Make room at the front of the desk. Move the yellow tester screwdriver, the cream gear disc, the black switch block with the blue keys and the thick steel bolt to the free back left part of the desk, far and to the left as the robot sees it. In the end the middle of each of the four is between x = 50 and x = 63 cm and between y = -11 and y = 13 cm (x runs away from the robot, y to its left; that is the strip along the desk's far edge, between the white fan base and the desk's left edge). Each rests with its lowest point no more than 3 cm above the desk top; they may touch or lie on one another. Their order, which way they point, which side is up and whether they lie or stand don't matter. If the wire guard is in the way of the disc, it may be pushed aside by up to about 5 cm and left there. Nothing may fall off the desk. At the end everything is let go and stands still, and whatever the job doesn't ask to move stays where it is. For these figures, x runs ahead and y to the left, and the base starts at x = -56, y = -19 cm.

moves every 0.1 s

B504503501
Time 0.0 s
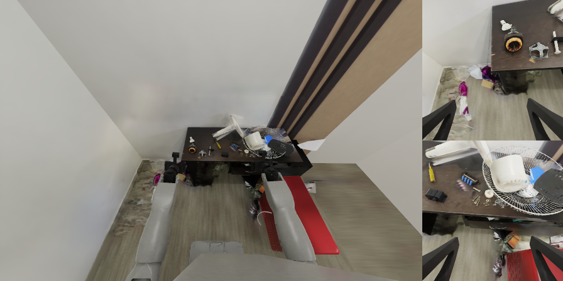C549 R585681365507561579599485502089e578651214 L440685361490562578599516500089e451651211 E500549

L502501499 B508506503
L502501499 B512509505
B515511505
B516512505
B516512506
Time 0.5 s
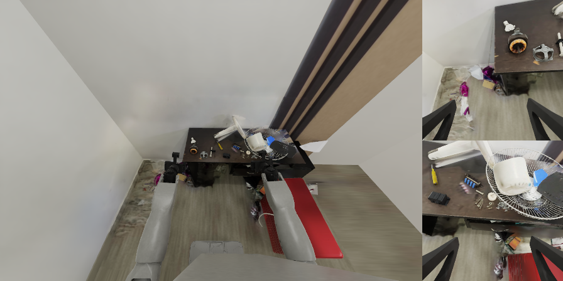C549 R584684363508561579599485501089e577654212 L439687361491562578599516499089e449654210 E500549

B516512506
B516511506
B516511506
B516511505
B516512505
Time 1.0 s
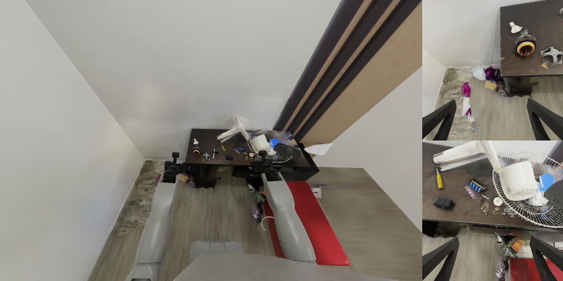C548 R579685365508561579599485501089e570655214 L433688364491562578599516499089e443655213 E500549

B517512505
B517512506
B517512506
B516512506
B516512506
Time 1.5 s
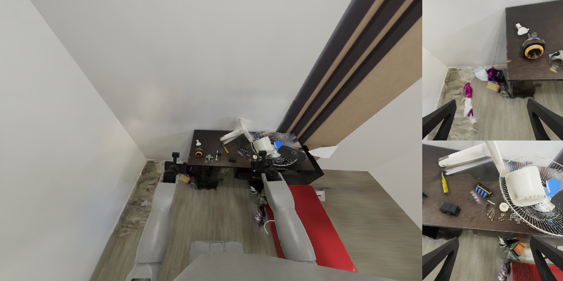C549 R587682362508561579599485501089e578652211 L441685360491562578599516499089e451652210 E500549

B516512505
B516512505
B516512505
B516512506
B516511506
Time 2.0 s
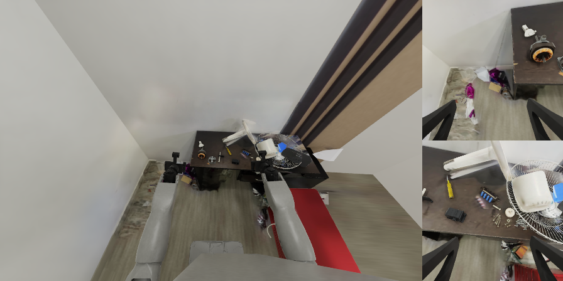C549 R580682361508561579599485501089e573652210 L435686359491562578599516499089e445652208 E500549

B516511506
B516511506
B516512506
B516512505
B517512505
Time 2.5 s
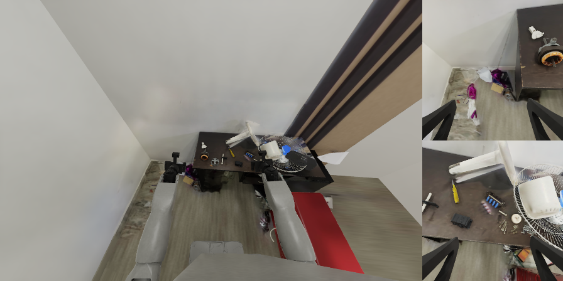C548 R587682365507561579599485503089e581652214 L442686361490562578599516500089e454652211 E500549

B517512505
B517512506
B516512506
B516512506
B516511506
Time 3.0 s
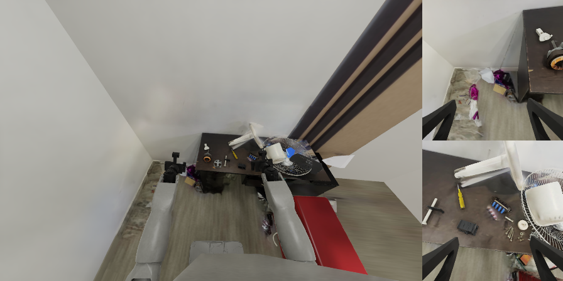C549 R586681361509561579599485500089e575652210 L440685362492562578599516497089e448652211 E500549

B516511505
B516511505
B516512505
B516512506
B516512506
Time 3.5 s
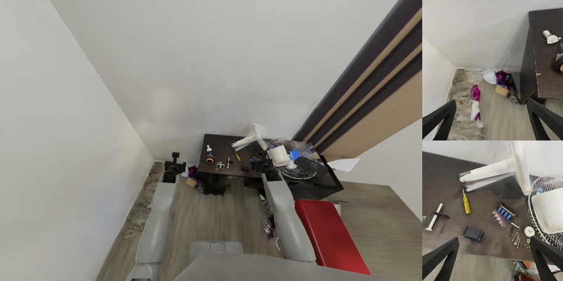C549 R584683364508561579599485501089e576653212 L439687361491562578599516499089e449653211 E500549

B517512506
B517512506
B517512506
B516512505
B516512505
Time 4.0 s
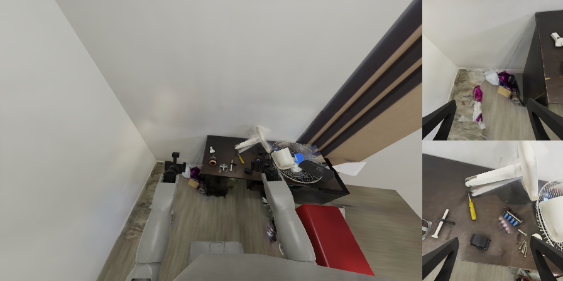C548 R586682363508561579599485502089e578652212 L440685361491562578599516499089e451652210 E500549

B516511505
B516511506
B516511506
B516512506
B516512506
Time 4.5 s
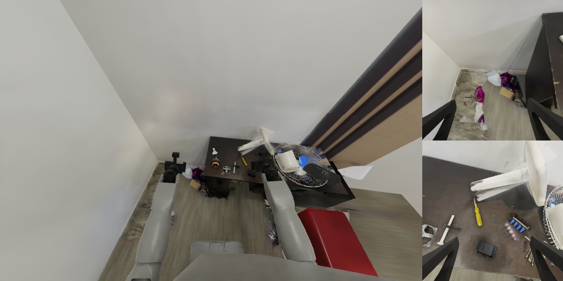C548 R585682363507561579599485502089e578652212 L439686359490562578599516500089e451652209 E500549

B517512505
B517512505
B517512505
B516512506
B516512506
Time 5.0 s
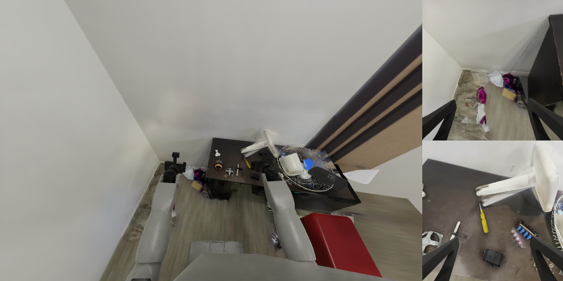C549 R584685365508561579599485502089e577655214 L439689362490562578599516500089e450655212 E500549

B516511506
B516511506
B516511505
B516512505
B517512505
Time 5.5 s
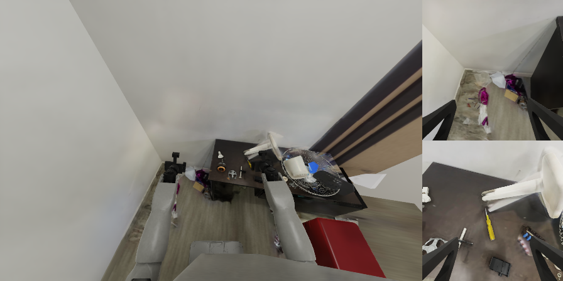C549 R585684363508561579599485501089e576654212 L439687362491562578599516499089e449654211 E500549

B517512506
B517512506
B516511506
B516511506
B516511505
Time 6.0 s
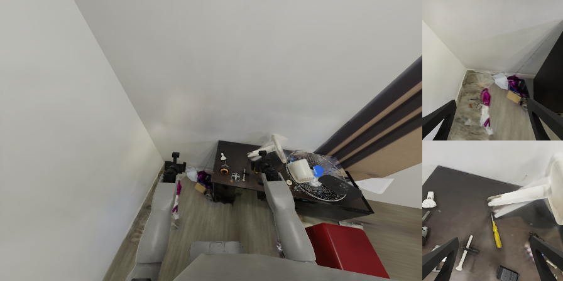C549 R585684364508561579599485502089e577654213 L439688361490562578599516500089e450654211 E500549

B516512506
B517512506
B517512505
B517512506
B516512505
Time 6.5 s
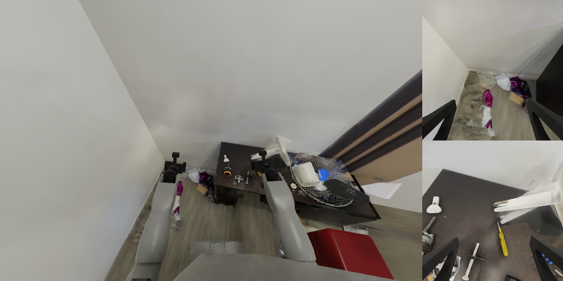C549 R584686362508561579599485502089e576656210 L438690359491562578599516499089e449656208 E500549

B516512505
B516511506
B516511506
B517511506
B516512506
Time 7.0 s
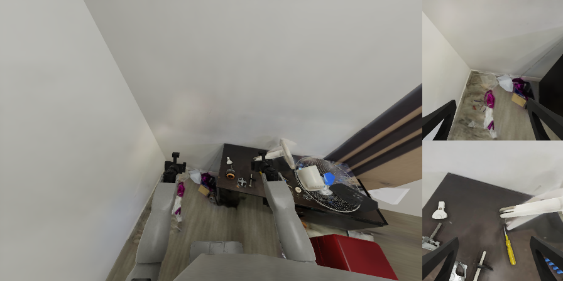C549 R585684364507561579599485503089e579654212 L440688360490562578599516500089e452654209 E500549

B517512505
B516512505
B517512505
B516511506
B517511506
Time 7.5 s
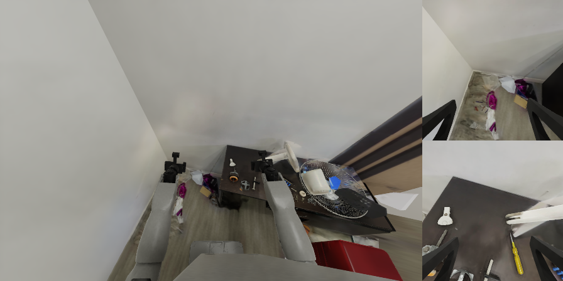C549 R586684363508561579599485501089e577654211 L440688361491562578599516499089e450654210 E500549

B516511506
B516512506
B516512506
B517512505
B517512505
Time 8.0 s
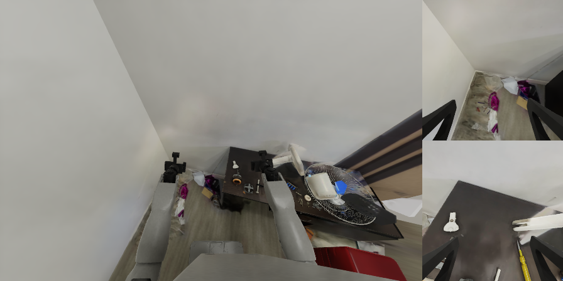C548 R583680362508561579599485502089e576650211 L437684359490562578599516500089e449650208 E500549

B517511505
B517511506
B516511506
B516512506
B516512506
